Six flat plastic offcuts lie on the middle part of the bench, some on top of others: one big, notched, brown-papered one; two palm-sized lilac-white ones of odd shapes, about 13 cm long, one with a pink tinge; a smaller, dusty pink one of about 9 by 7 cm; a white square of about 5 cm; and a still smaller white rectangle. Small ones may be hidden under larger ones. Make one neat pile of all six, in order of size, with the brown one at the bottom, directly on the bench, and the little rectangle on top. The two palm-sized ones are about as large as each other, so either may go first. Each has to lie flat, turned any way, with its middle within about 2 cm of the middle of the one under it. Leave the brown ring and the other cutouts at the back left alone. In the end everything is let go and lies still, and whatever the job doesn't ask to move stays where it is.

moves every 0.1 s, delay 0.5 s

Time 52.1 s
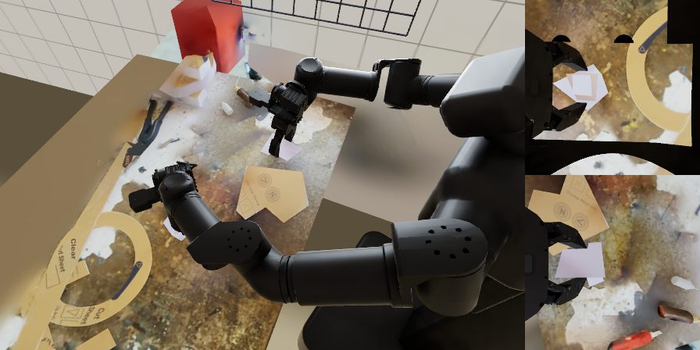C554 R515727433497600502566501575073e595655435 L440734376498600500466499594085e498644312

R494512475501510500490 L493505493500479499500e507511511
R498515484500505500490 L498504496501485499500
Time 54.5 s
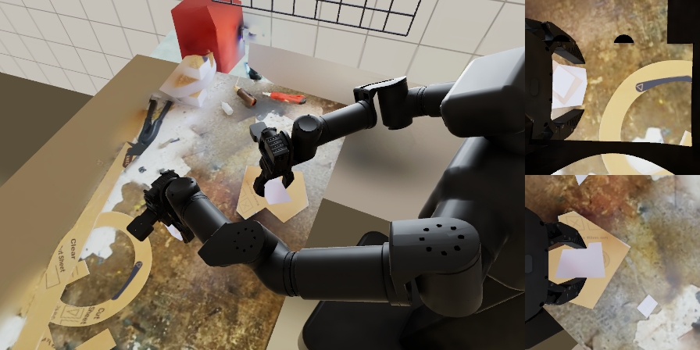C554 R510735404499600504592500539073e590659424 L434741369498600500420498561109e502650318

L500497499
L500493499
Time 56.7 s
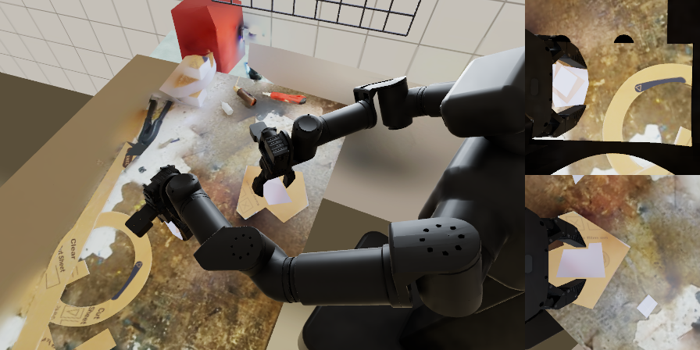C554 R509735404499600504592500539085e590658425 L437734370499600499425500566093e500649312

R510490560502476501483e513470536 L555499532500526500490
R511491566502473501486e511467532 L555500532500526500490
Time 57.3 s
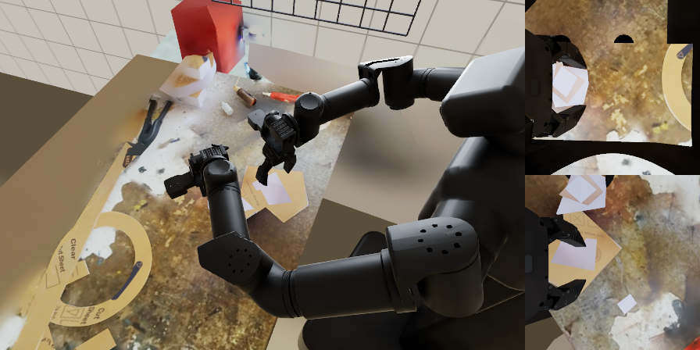C554 R512729418496600502577502564079e593647438 L468731389499600501469499595093e500650308

R507506539502485500490 L528507518500515500490
R504510523502490499500 L515510512500509501490
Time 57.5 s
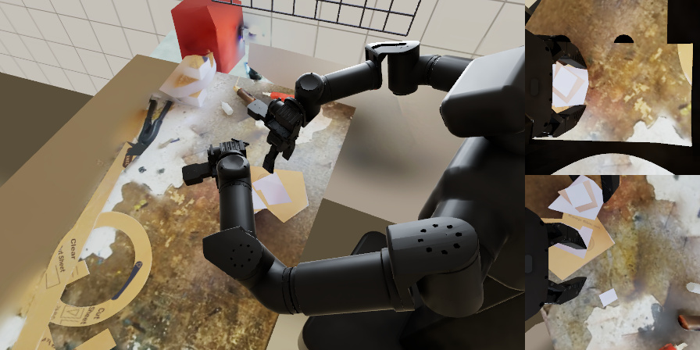C554 R515728432494600502561502579068e595641443 L480732396500600500487500599093e501651311

R502509504500494499500 L504509504500504501490
R501502501 L502507502e499494505
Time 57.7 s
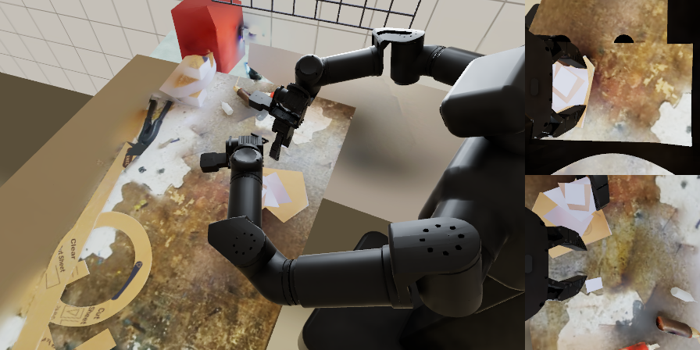C554 R517728445492600502544502590060e595636446 L491732402500600501506499600093e501650315

L498504500e498493503
L496500500
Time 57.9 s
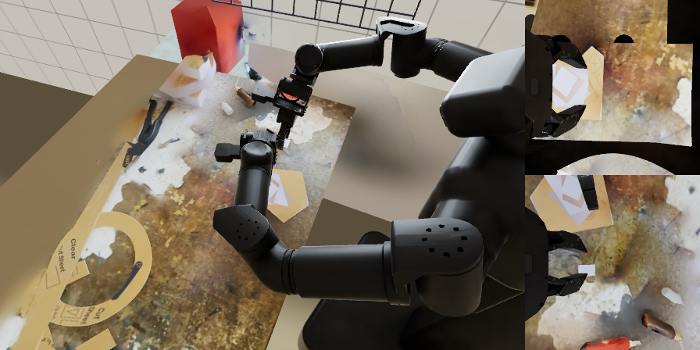C554 R519729455491600503533501594051e593632446 L499734407500600501518499598093e502650319

L498500500
L498500500
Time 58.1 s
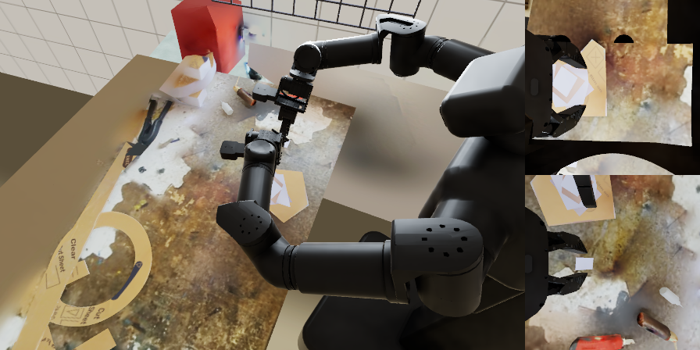C554 R519731456491600502528501596051e593632446 L500736408500600501521499598093e503650321

L498500500
hold
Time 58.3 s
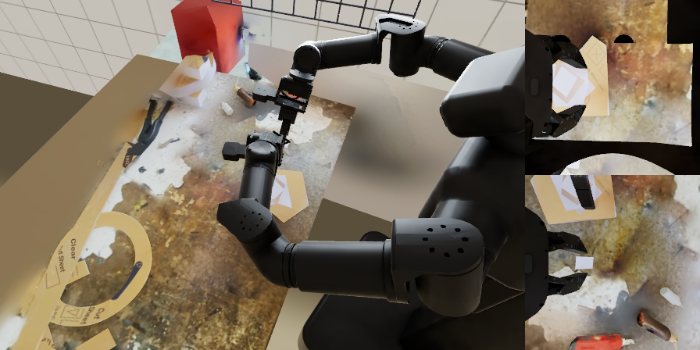C554 R519731456491600502528500596051e592632445 L500737408500600501522499598093e503649321

hold
hold
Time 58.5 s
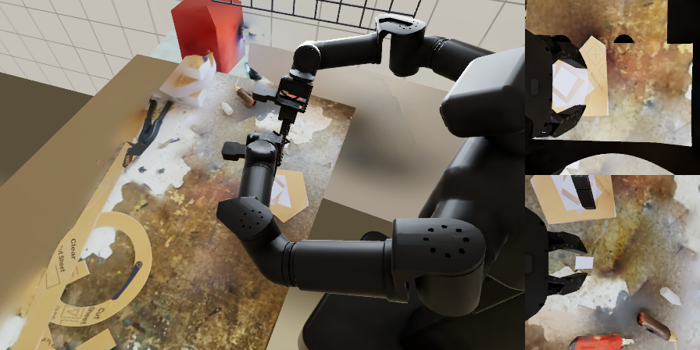C554 R519731456491600502528500596051e592632445 L500737408500600501522499598093e503648321

hold
R500503501
R500506501
R501507501
R501507500
R501507500
R500506500
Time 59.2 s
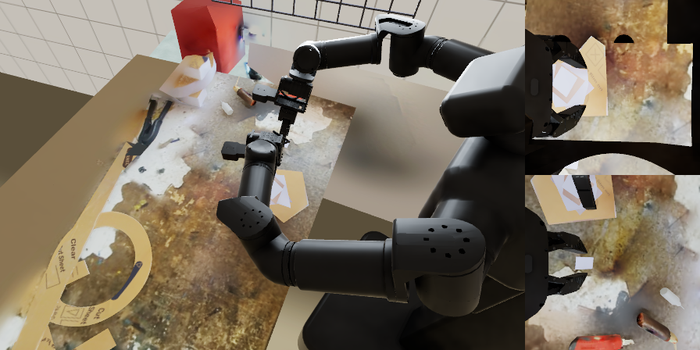C554 R519731456492600502528500596051e592632445 L500737408500600501521499598093e503648321

R500505499
R500504499
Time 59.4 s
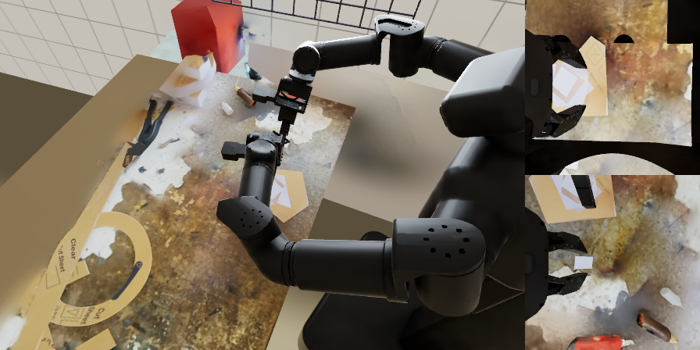C554 R519732456492600502528500596051e592632445 L500737408500600501521499598093e503648321

R501504500
R501504500
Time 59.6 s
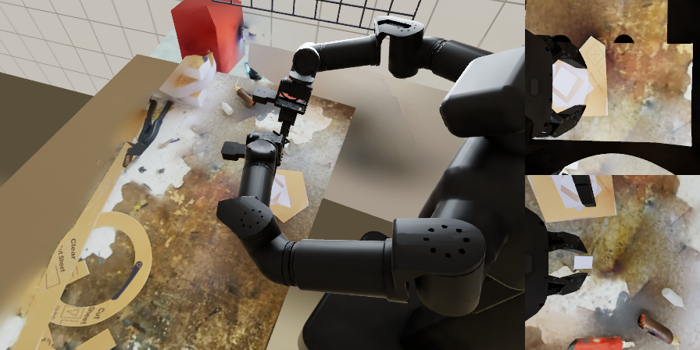C554 R519733456492600502528500596051e592632445 L500737408500600501521499598093e503648321

R500500500
hold
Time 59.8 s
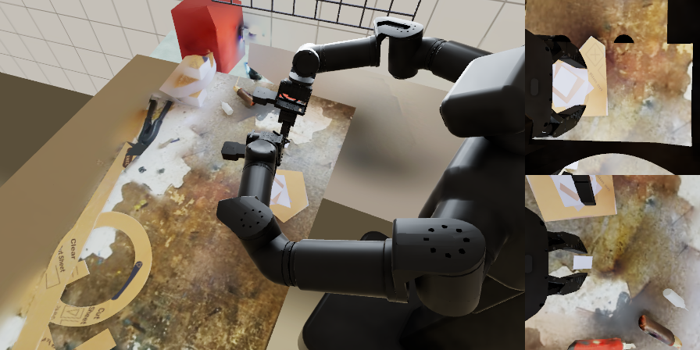C554 R519734456492600502528500596051e592633444 L500737408500600501521499598093e503648321

hold
hold
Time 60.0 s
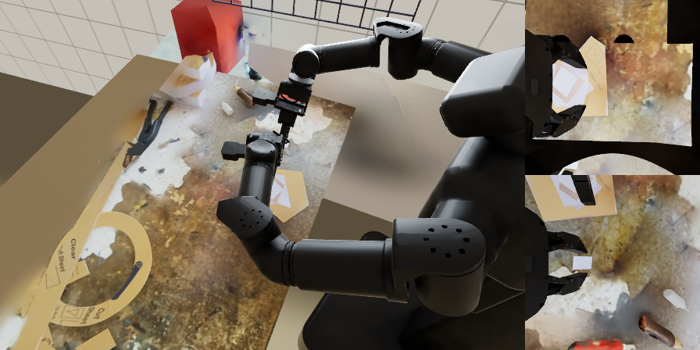C554 R519734456491600502528500596051e592633444 L500737408500600501521499598093e503648321

R500500500500500500489
R500499500500500500489
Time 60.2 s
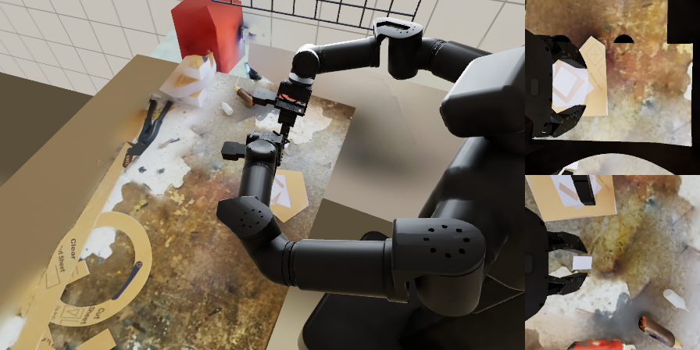C554 R519734456492600502528500596051e591633444 L500737408500600501521499598093e503648321

R501499500500500500472
R501499500500500500476
R501500501500500500484
R501501501500500500486
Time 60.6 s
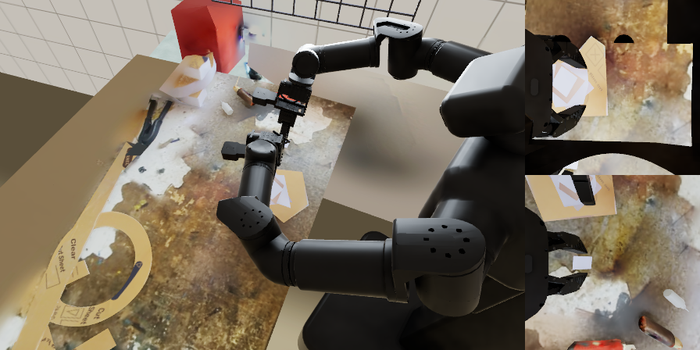C554 R519734456491600502528500596048e591633444 L500737408500600501521499598093e503648321

R501501501500500500486
R501501500500500500486
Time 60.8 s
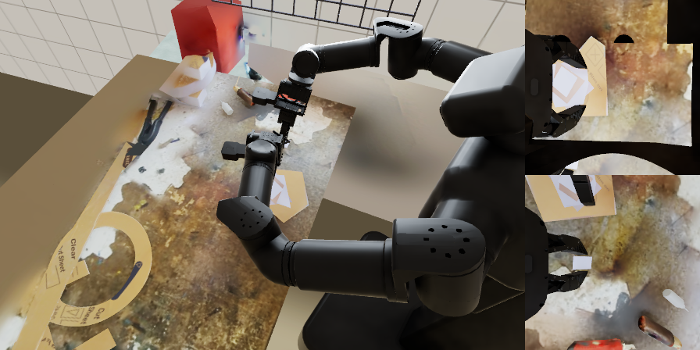C554 R519734456491600502528500596037e591633444 L500737408500600501521499598093e503648321

hold
hold
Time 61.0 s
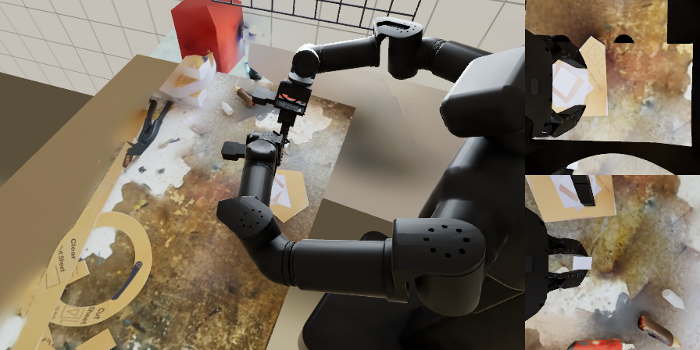C554 R519734456491600502528500596034e592633444 L500737408500600501521499598093e503648321

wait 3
L500499500500500500516
L500498500500500500516
L500498500500500500513
L500497501500500500507
R501493500 L501488501e495489500
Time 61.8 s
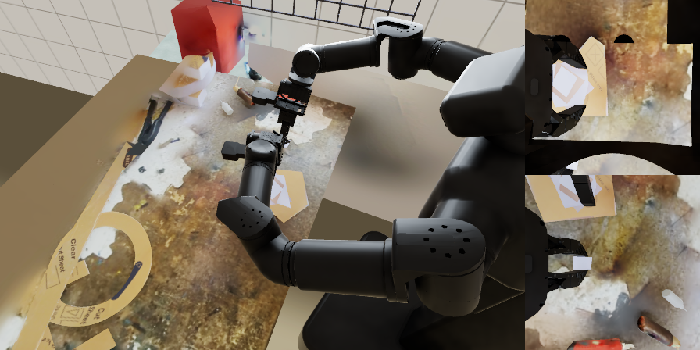C554 R519734456491600502528500596034e592633444 L500737408500600501521499598093e503648321

R501485499 L501480501e493485499
R495477487499502501490 L497466495501502500500
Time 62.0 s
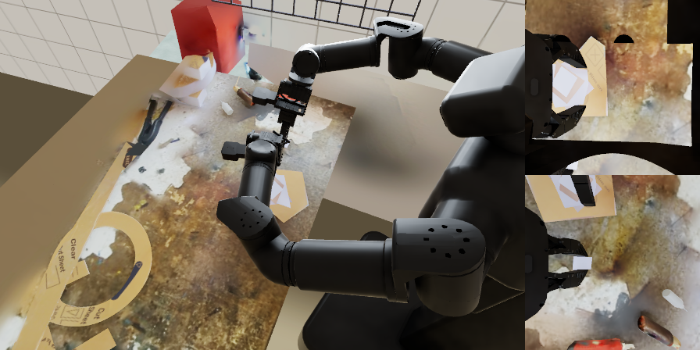C554 R519734456491600502528500596034e592633444 L499737408499600500521500598101e503648321

R491472474500504501490 L496458487
R488480457500504501490 L488462471501503500500
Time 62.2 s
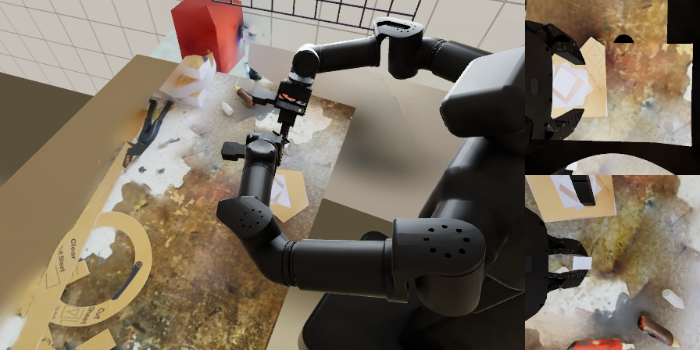C554 R519734456491600502528500596034e592633445 L499737407499600500521500598108e502648321

R487489446499504501490 L483472456502504500500
R488496439499503501490 L480484445501503500500
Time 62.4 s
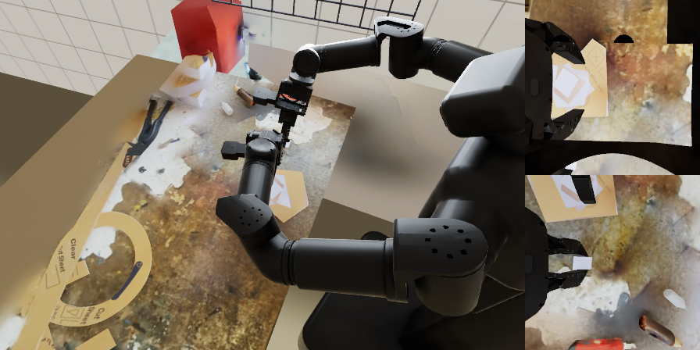C554 R520732455492600502528500596034e593632445 L499733407499600500521500598108e501645321

R487497438499503501490e494522486 L482489445501503500500
R488499438499503500490e491523482 L482493445501504499500
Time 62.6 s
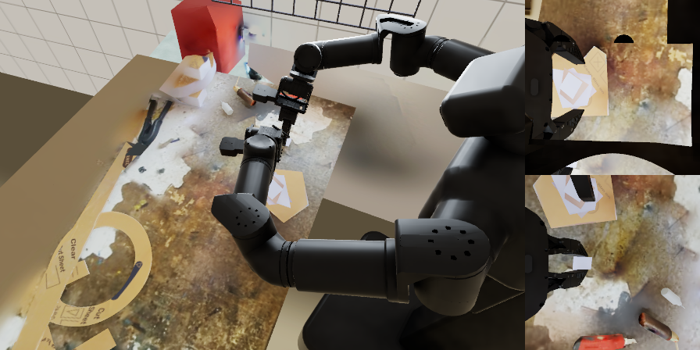C554 R519726451492600503532499595034e593632446 L498726404500600499522501598108e498642316

R487501436498504501490 L479495444501504500500
R488503444498503501490 L481496449
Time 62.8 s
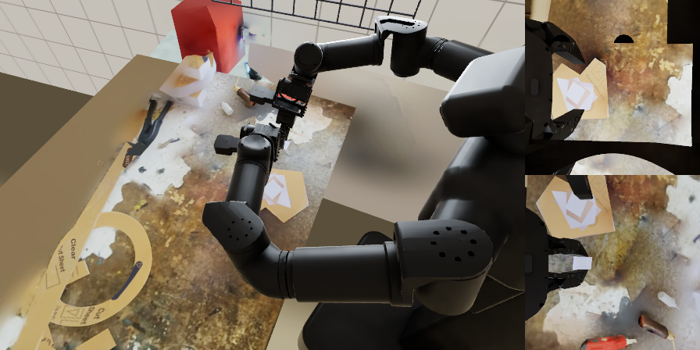C554 R517724441492600504536499593034e594634446 L494720394499600500524500597108e496639307

R491505453498502500490 L484497454500502500500
R494508470499502500490 L489498467
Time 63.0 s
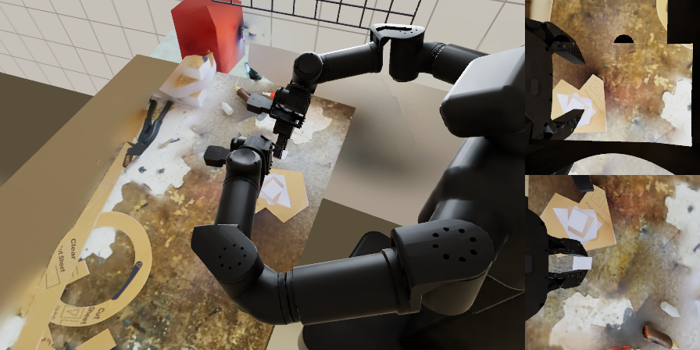C554 R514724430492600505538498592034e593638443 L490719382499600500526500597108e494636295

R496511482 L492498478500502500500
R498510494 L498498491
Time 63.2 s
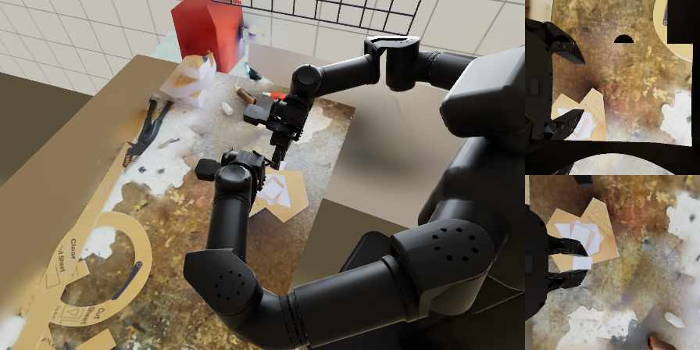C554 R512724418492600504542499591034e591642439 L485718370499600500528500596108e495634284

R499506497e497495500 L499498499
R498502500e497493502 L501499502
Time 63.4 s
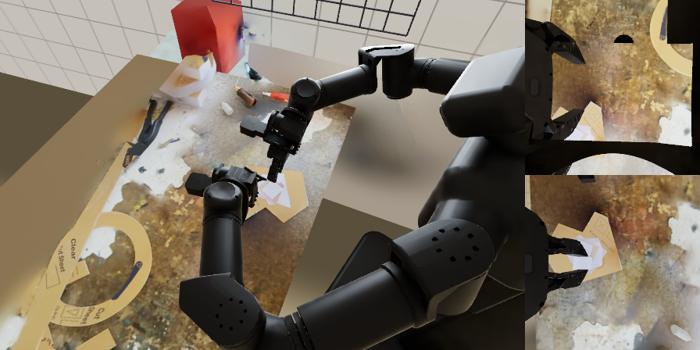C554 R510725408492600503544500590034e588644436 L481718360499600500530500596108e496632276

R498499502 L501499502
R499499501 L501499502
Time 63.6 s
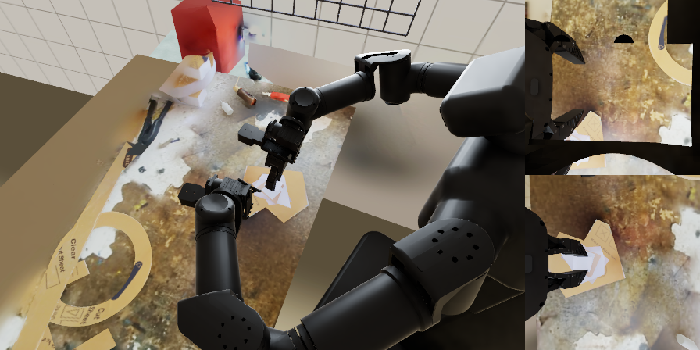C554 R510728404492600503544501590034e587646434 L479718355499600500531500595108e497631272

L501498502
L502498502
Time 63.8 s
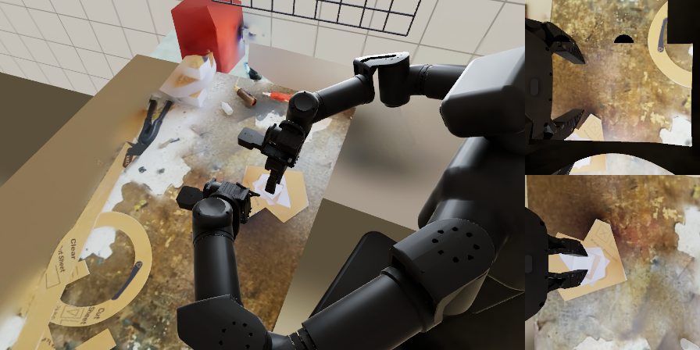C554 R510729403492600502545501590034e587646433 L479718354499600500531501595108e498631272

L502499502
L502499502
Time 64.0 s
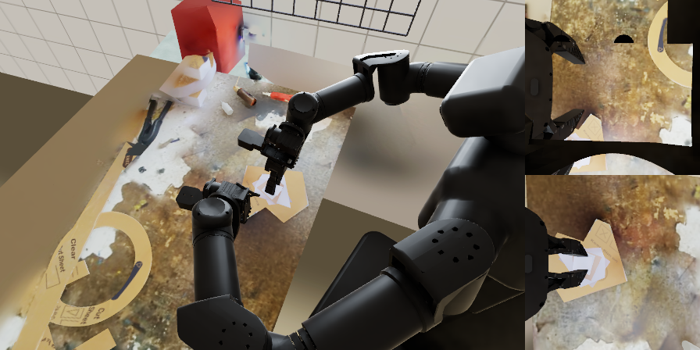C554 R510729404492600503544501590034e587645433 L479718354499600500531501595108e498631272

L501499502
L501499502
L502498502
L502498502
L502499502
L501499502
L501498502
L502498502
L502499502
L502499502
L501498502
L501498502
L502499502
L502499502
L502499502
L502499502
L502499502
L501499502
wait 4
R500499500500500500514
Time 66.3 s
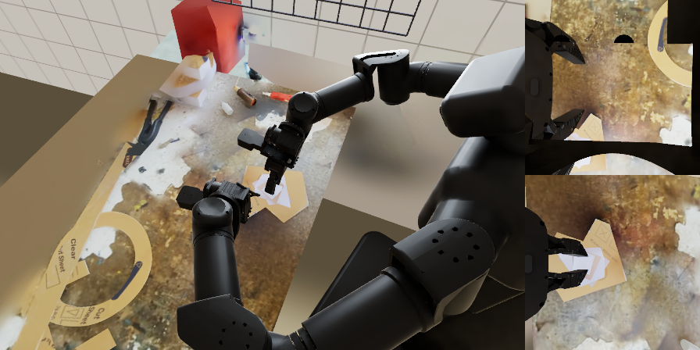C554 R509729404492600503544501590034e586645433 L479718354499600500531500595108e498631272

R500499500500500500514
R500498500500500500511
R500498500500500500505
R499490500500500500508
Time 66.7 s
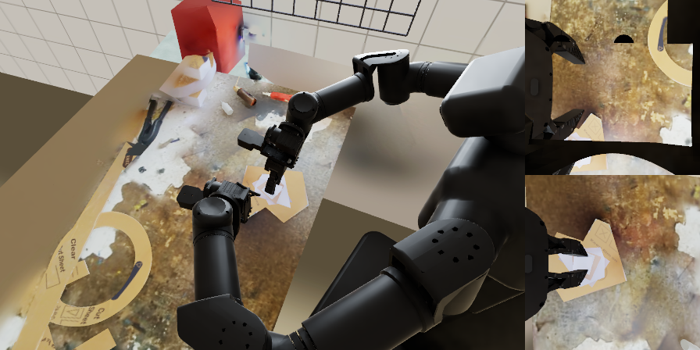C554 R509729404492600503544501590034e586645433 L479717354499600500531500595108e498631272

R500482501500500500507
R500472502500500501517e501483511
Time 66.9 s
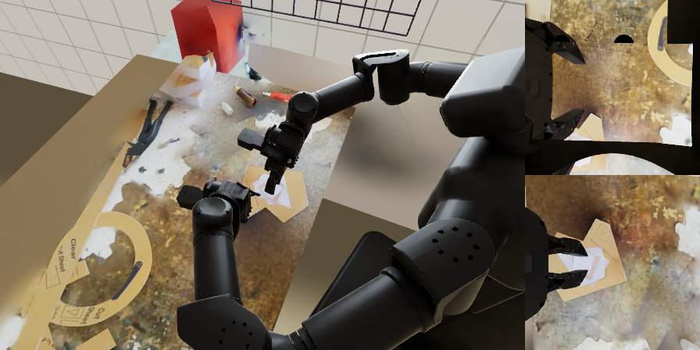C554 R509729404492600503544501590042e586645433 L479717354499600500531500595108e498631272

R501467503500501501514e502479513
R511468509501500501534
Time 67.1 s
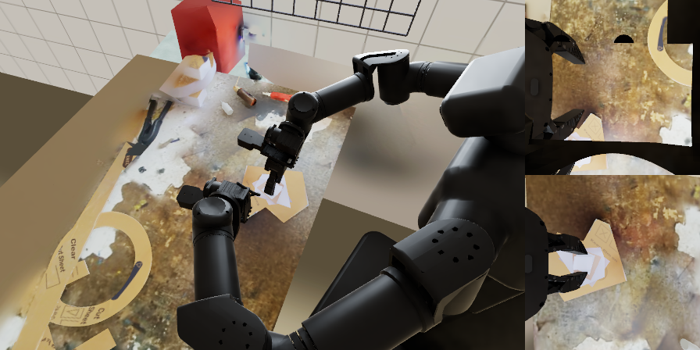C554 R509729404492600503544501590046e586644433 L479717354499600500531500595108e498631272

R521472511501500500528
R530488514500500500538
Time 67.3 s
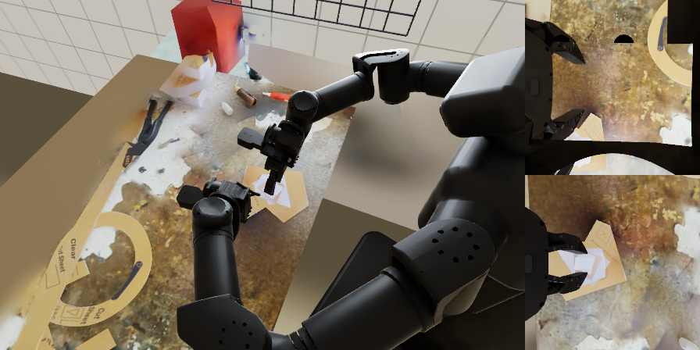C554 R510725403492600503544501590051e586643434 L479717354499600500531500595108e498631272

R533501513500500501526e529493527
R531508512500500500516e524491522
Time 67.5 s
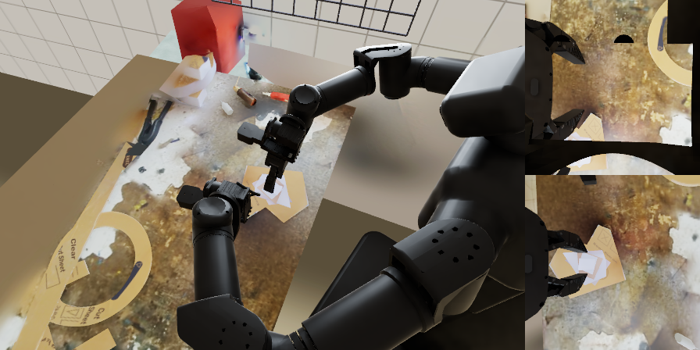C554 R510718403492600503545501590061e587640437 L479717354499600500531500595108e498631272

R525504510501499499506
R513501506
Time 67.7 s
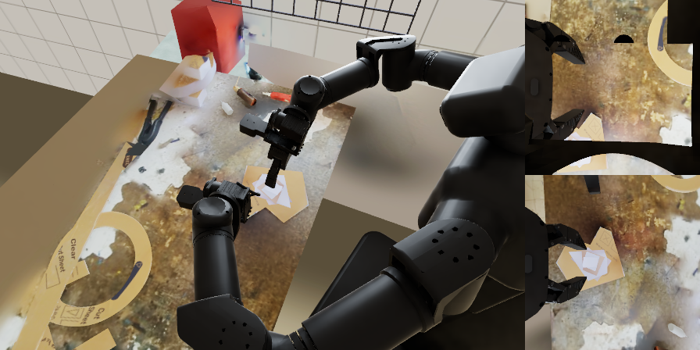C554 R514713405492600504545500590083e590638441 L479717354499600500531500595108e498631272

R505501503
R502501501
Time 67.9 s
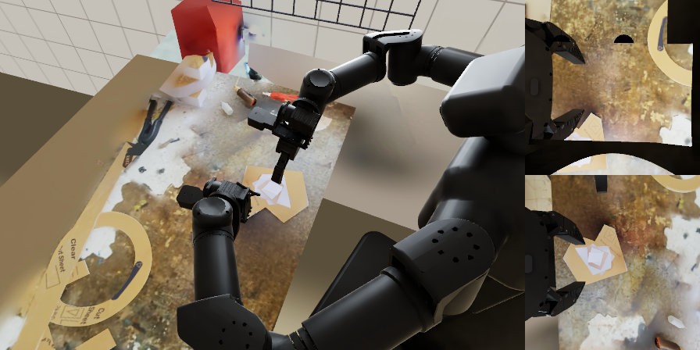C554 R520713407491600503545502589102e595636446 L479717354499600500531500595108e498631272

R502501502
R501501502
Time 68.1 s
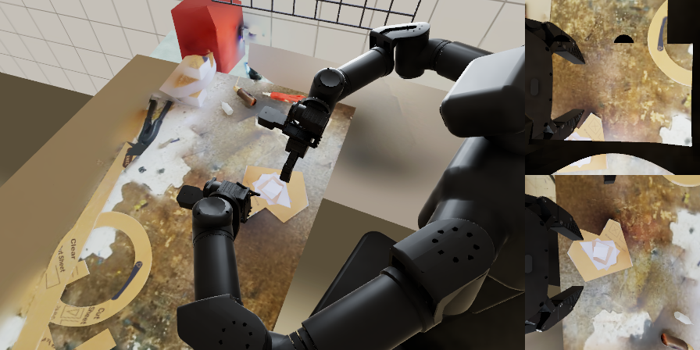C554 R525713409491600503544501590108e599635449 L479717354499600500531500595108e498631272

R501501501
R501501501
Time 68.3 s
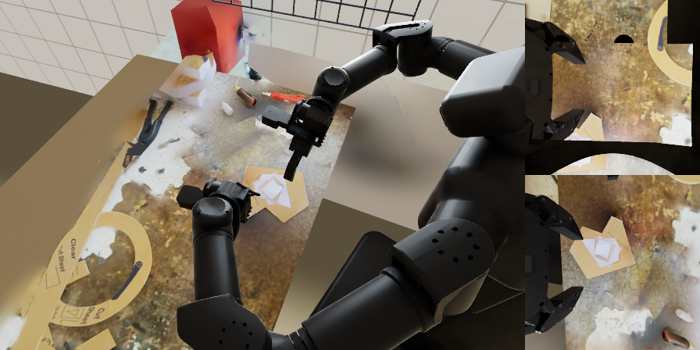C554 R526713410492600504544501590108e600635450 L479717354499600500531500595108e498631272

R501501501
R501501501
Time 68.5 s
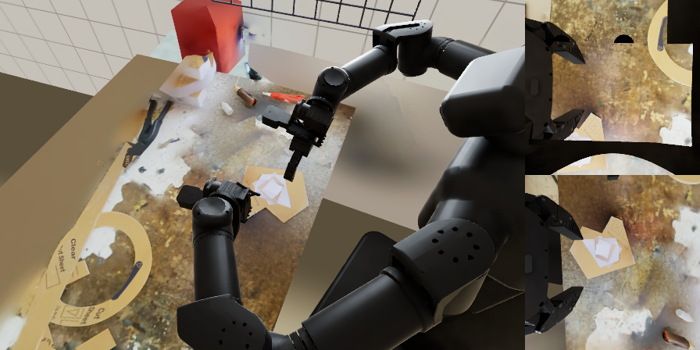C554 R526713410492600504544501590108e600635450 L479717354499600500531500595108e498631272

R501501501
R501501501
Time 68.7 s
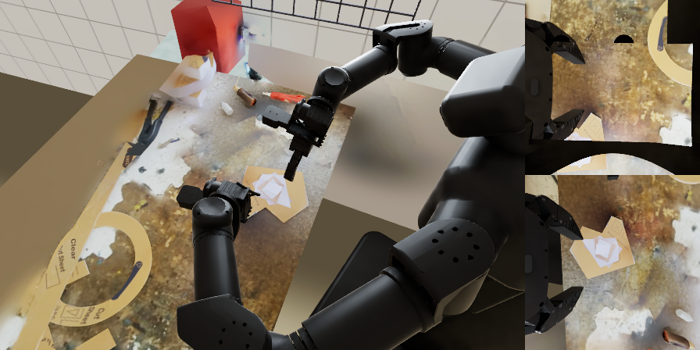C554 R526713410492600504544501590108e600635450 L479717354499600500531500595108e498631272

hold
hold
